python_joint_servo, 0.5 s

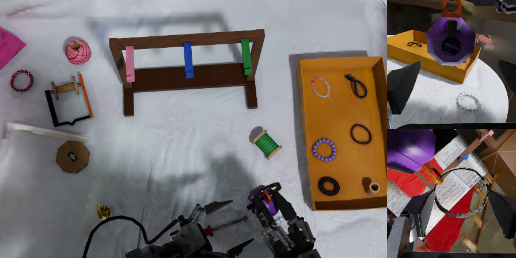R joints -99 49 7 120 -122 -19 3, 345 -86 256, 87 48 -8, -31 67 67, 61. L joints 84 -63 -4 -101 -14 -17 30, 313 -45 168, 50 -86 -8, -86 -51 9, 88. Camera 146 40 1229, 32 2 -95, 7 -100 0
right.servo_j([-1.736, 0.855, 0.116, 2.100, -2.128, -0.335, 0.053])
right.gripper.move(0.061)
left.servo_j([1.464, -1.095, -0.063, -1.769, -0.253, -0.290, 0.519])
left.gripper.move(0.088)

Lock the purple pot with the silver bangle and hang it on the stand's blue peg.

right.gripper.move(0.020)
left.servo_j([1.510, -1.051, -0.096, -1.793, -0.282, -0.324, 0.529])
left.gripper.move(0.089)
